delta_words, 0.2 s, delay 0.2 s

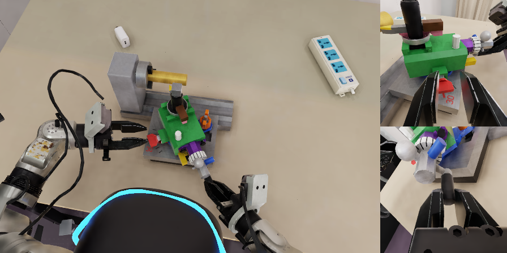R 44 639 195, -57 30 76, 71 65 28, 15. L -101 589 286, 97 21 12, 13 -3 -99, 26. Camera 710, 0 89 46, 100 0 0

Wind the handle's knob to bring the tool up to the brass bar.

R left 14 down 1 near 6 ccw 1 close 15 L right 0 tipaway 0 open 1
